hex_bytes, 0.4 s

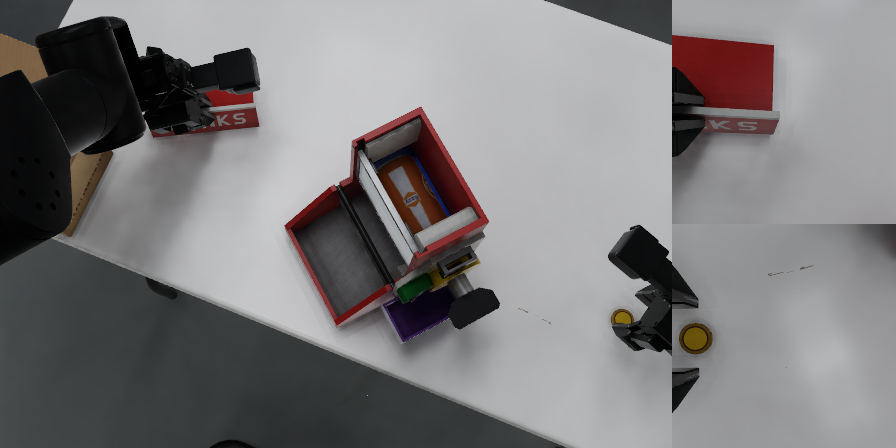R 384 1022 147, -16 98 14, 63 0 77, 48. L -185 1023 426, 22 96 19, 19 15 -97, 12. Camera 1075, 0 97 25, 100 0 0

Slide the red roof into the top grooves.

8008008008008008008E480A80A7D47F880B802FFF
